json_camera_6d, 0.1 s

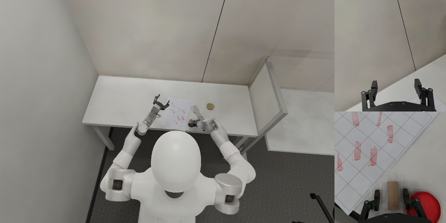R 198 90 1430, -30 -1 95, 87 -40 27, 43. L -26 -83 1227, 50 -77 38, 84 54 -1, 71. Camera 1286, 2 -52 -85
{"right": {"position": [0.198, 0.090, 1.430], "rotation": [-0.382, -0.915, -0.132, 0.874, -0.404, 0.269], "gripper": 0.043}, "left": {"position": [-0.026, -0.083, 1.227], "rotation": [0.195, -0.329, -0.924, 0.841, 0.540, -0.015], "gripper": 0.071}}

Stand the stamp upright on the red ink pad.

{"right": {"position": [0.198, 0.089, 1.430], "rotation": [-0.385, -0.913, -0.137, 0.872, -0.408, 0.269], "gripper": 0.040}, "left": {"position": [-0.026, -0.083, 1.227], "rotation": [0.195, -0.329, -0.924, 0.841, 0.540, -0.015], "gripper": 0.071}}
